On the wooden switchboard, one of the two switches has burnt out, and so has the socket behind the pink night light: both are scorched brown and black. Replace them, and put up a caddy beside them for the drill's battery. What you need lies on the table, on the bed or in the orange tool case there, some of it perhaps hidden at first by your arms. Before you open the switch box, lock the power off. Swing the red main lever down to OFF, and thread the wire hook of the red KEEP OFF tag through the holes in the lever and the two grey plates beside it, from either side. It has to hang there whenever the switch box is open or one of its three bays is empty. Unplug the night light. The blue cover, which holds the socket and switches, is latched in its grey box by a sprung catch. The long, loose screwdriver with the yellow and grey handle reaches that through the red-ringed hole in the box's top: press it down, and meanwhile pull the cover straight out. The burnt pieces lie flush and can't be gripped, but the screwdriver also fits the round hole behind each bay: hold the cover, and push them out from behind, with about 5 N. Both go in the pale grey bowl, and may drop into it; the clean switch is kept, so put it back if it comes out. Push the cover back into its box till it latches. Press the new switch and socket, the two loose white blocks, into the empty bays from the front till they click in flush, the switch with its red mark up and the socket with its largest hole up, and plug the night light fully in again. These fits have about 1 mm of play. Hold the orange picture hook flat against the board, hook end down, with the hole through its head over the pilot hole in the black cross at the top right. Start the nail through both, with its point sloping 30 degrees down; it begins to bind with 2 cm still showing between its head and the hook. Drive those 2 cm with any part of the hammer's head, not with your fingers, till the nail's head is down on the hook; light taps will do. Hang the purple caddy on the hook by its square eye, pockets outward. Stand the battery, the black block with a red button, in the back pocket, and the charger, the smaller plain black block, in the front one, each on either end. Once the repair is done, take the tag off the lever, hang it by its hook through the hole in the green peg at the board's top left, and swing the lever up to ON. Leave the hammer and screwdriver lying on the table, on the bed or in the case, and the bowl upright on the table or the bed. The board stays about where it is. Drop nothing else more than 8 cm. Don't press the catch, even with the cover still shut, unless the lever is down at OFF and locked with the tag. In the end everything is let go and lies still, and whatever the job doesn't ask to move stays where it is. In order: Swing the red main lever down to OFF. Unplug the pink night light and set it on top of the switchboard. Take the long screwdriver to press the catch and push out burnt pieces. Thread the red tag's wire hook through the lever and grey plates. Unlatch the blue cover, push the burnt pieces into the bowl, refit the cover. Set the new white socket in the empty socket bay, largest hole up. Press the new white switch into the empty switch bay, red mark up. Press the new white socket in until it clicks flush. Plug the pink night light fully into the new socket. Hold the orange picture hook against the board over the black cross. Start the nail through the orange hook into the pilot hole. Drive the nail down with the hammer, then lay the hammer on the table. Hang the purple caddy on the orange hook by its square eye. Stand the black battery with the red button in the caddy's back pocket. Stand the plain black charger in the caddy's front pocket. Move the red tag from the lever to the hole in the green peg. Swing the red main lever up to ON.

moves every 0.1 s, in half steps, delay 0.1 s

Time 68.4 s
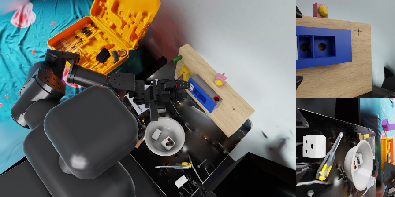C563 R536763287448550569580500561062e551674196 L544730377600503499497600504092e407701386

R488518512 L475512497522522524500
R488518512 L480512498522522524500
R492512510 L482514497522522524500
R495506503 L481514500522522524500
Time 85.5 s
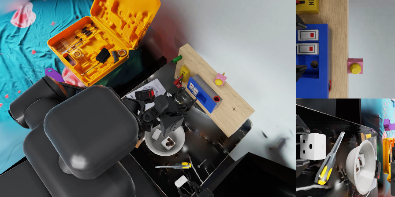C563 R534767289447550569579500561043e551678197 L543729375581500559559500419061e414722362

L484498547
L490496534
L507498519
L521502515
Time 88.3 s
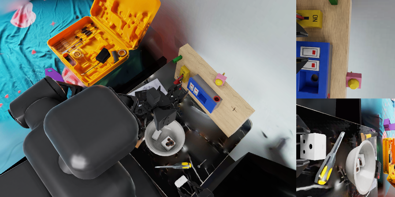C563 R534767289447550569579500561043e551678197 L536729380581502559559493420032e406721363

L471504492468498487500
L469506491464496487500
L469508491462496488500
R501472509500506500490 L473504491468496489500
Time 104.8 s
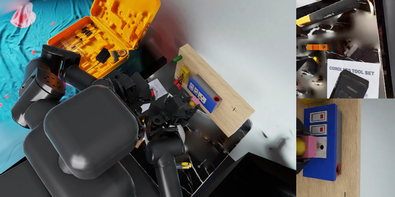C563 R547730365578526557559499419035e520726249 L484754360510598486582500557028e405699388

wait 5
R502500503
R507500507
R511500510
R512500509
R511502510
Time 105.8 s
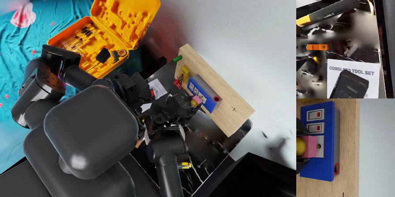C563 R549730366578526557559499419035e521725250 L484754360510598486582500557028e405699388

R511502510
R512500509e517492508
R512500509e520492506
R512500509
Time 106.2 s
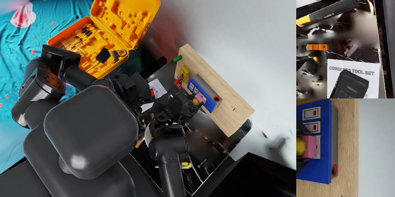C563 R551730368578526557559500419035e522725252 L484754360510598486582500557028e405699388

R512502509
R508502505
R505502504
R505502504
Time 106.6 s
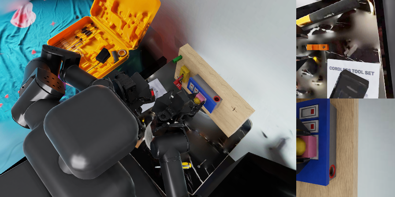C563 R552730369578526557559500419035e524724252 L484754360510598486582500557028e405699388

R505502501
R505502501
R505500501
R505500501
R505500501
R505500501
R505500501
R505500501
R505500501
R505500501
R505500501502500499519 L502514499
R505500501502500499519 L502528496
R505502501500500500516 L502536492
R503504501500500500505 L502536492e509500504
R484498489 L501534495e510494508
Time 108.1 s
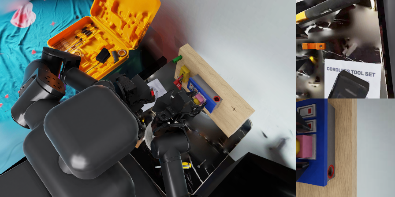C563 R553729369578525557559501419053e524724252 L485759360511598486582499557028e404700387

R467492476e501502483 L500526500
R456498454495498503500e497504464 L500522500
R456506443493496507500 L500520496
R464510445494498509500 L501518495
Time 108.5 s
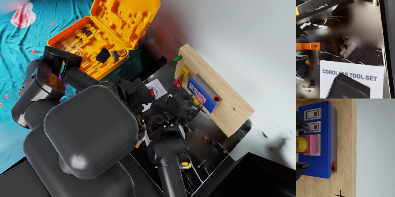C563 R547728363578526557559500419053e524724248 L485764360511599486582499557028e405700387

R483520442492498510500 L500514496
R498532436488496515500 L500512496e508496505
R507538428486498516500e482502429 L500512496e509494506
R506524452492498510500e472506451 L500508500
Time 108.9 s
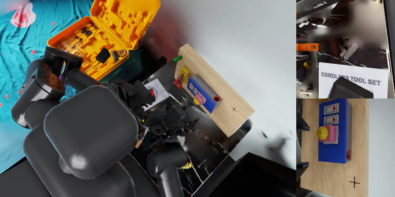C563 R544732352574537556561500420053e524724238 L486766359511598486582499557028e406700387

R505528450491500512500 L498508501
R506532440488498515500 L500510500
R508534429486498516500 L500512500
R507524451491498508500e485494456 L501508497
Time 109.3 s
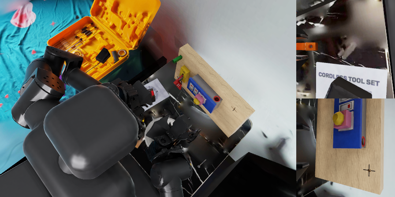C563 R545737341569547555562500421053e521724228 L485768359510599486582499557028e406700387

R506522456493500507500e480496460 L501504497
R502528450491500512500
R505528443488498512500
R508528444488498512500
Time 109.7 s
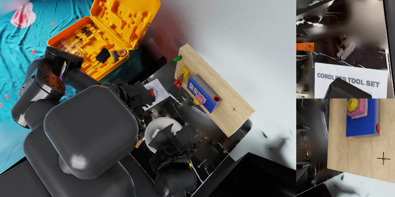C563 R546741331565555552563500422053e520722219 L485769359510599486582499557028e406700387

R506524452490498511500e491486459
R504522457491498508500e488488465
R502520461494498509500
R502520461494498509500
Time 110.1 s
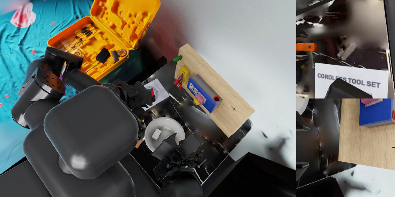C563 R547746323560563550564500423053e520719211 L485769359510598486582500557028e406700387

R504520460493500507500
R504520460491500508500
R501518467494498509500
R504514472496498505500
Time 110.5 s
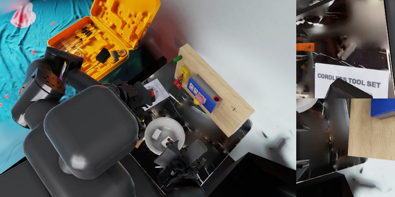C563 R548749316556568547565500424053e521715206 L486769359510598486582500557028e406700387

R502514476496500505500
R500514477494500506500e495492484
R500512477494498506500
R502512476496498505500
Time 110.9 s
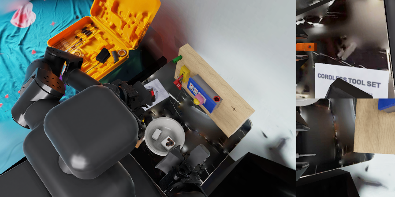C563 R548751311553572545565500424053e521712202 L486769359510598486582500557028e406700387

R503512477496498505500
R499512479496500505500
R501510483
R500510484497500502500
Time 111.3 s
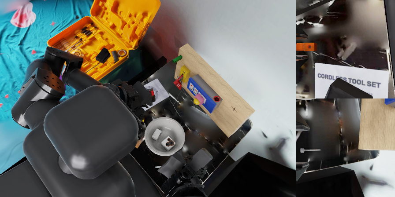C563 R549753307550574544565500424053e522710199 L486769359510598486582500557028e406700387

R500508484495498503500
R500508484496498505500
R500506488
R499506494
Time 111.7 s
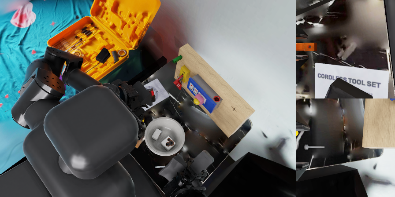C563 R549754305549576543566500425053e522708197 L486769359510598486582500557028e406700387

R498504497
R498502497
hold
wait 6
R503514505500500500476 L500500500500500500472
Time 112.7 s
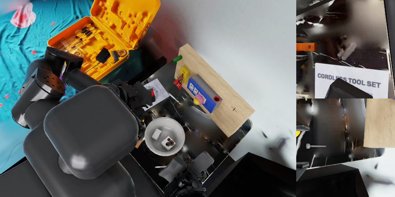C563 R549755304548576543566500425053e522708197 L486769359510598486582500557028e406700387

R508526509500500500476 L500500500500500500472
R511532510498500501483 L500500500500500500483
R510532513498500501495 L500500500500500500488
R510528513 L500500500500500500488
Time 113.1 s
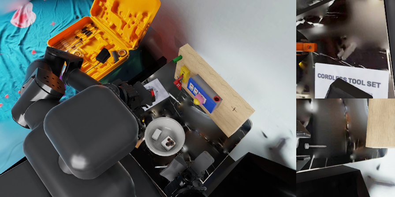C563 R550759306548577542566500425030e522709198 L486769359510598486582500557013e406700387

R508524509 L500500500500500500488
R507520507
R507518507
R504514507
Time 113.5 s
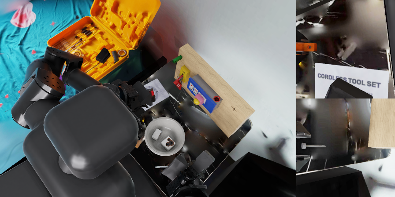C563 R552764307548577542566500425029e522711200 L486769359510598486582500557013e406700387

R504512507
R504514507
R503510505
R503510505
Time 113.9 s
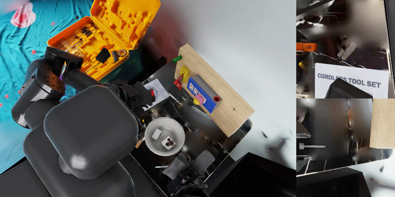C563 R553766308548577542566500425029e522712201 L486769359510598486582500557013e406700387

R506512506
R505508504
R502504503
hold
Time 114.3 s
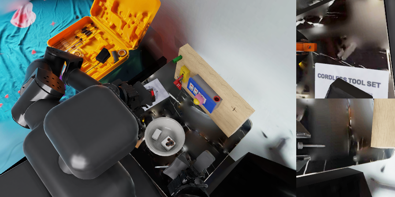C563 R553768308548577542566500425029e522712202 L486769359510598486582500557013e406700387

hold
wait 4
R500500500500500500472
R500500500500500500472
R500500500500500500483
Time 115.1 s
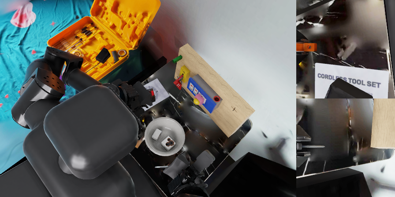C563 R553768309548577542566500425014e522712202 L486769359510598486582500557013e406700387

R500500500500500500491
R500500500500500500491
R500500500500500500491
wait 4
R501454506503500505491 L503462501502506496490
R502410511505502509491 L507424503506512491490
R516398526511504514491 L512436509513520483490
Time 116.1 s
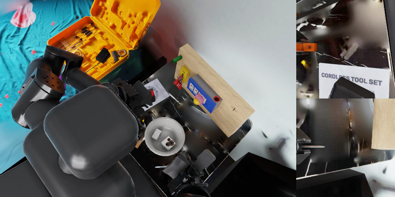C563 R552763309545579542566503425011e523712203 L486764359511598486584498554013e406699388

R517416532514506522491 L511470507514524480490
R520442525510506517491 L502490503509518488490
R518444526510506517491 L503492505511518487490
R515440528512506523491 L507490507513522483490
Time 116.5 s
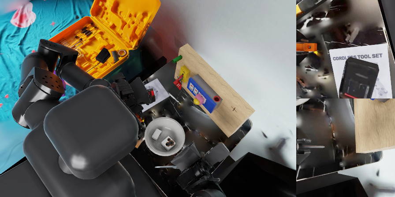C563 R554749314534581547562518423011e528712206 L488757360522597492590483541013e402693390

R518446526510506517491 L502492503509516488490
R520446525508508516491 L503490505509516488490
R513440529509508523491 L508488505513522483490
R515442528511508519491 L504492507511518487490
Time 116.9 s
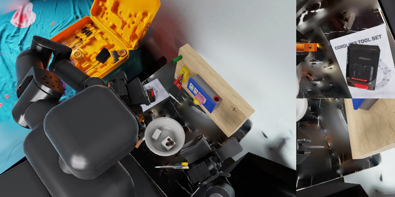C563 R555738319523583551555532423011e533712212 L490755361532595496592470526013e396689391

R515442528509508518491 L502494503509516488490
R513438529508510521491e550474524 L506490506512518485490
R515438533509510518491e554466516 L505490504511518487490
R515448524504508514491 L508488505514522484490
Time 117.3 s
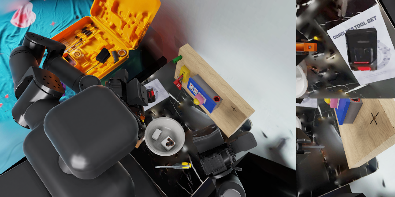C563 R557726325514582555543545422011e539711217 L492753362542591498590459512013e392684391

R511452522502508515491 L512486509518526480490
R510450524505508516491e538474519 L516486507518526480490
R508450525505508516490e542466514 L519486507521526480490
R511458519502508511490 L525484506522524479490
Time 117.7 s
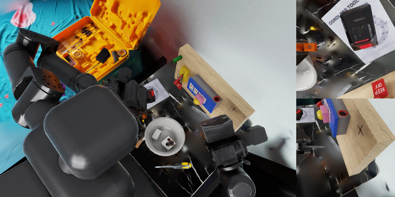C563 R559716330507582557532552421011e546706222 L496750363555584500583445489013e388680391

R509464518501506509490 L526484505522524479490
R506468517501506509490e530470510 L535482500525522480490
R506466517504506510490e534462502 L540482501526520482490
R508468514502506508490 L550480490529518482490
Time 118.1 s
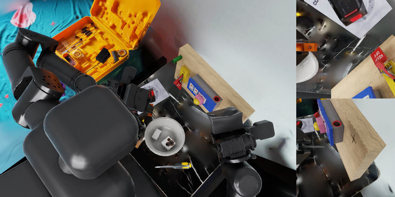C563 R560709334503581558524556421011e551702225 L503746363567574503570438465013e388681391

R507468515501506509490 L559478492531516481490
R511484514500504507490e524468504 L563478485530512484490
R513496513e525460492 L564480486529506487490e549560489
R516506504 L549484484520504490490e537548487
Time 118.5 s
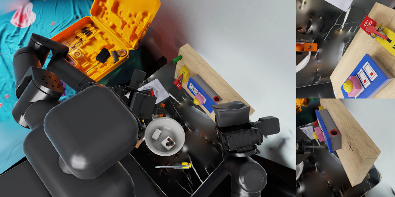C563 R562705337500581559518558421011e556697227 L515741360577563511558440445013e396688391

R513504506 L548486490521502492490
R512504509e515472493 L559482490527500491490
R510504508e518466491 L560482482523500491490
R514506503498502501490 L558484483523500491490
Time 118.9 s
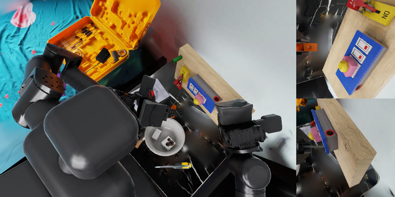C563 R564705339500581559518558421011e558693226 L526737357581555520553446434013e407698388

R514506508 L563482485527502491490
R514506508 L556484484524502490490
R506502506e510476494 L557484486525500492490e553532475
Re513472490 L562484483528498492490e561532470
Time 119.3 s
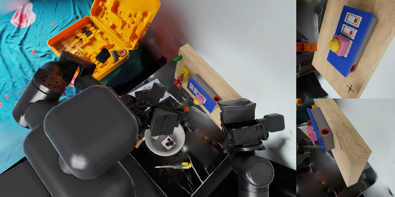C563 R566706341499581559517558420011e560691227 L539733354585545528549455425013e419705385

R504500495 L557482486523498491490
L556484489525498494490
L561480488530494496490
L554480485526496496490
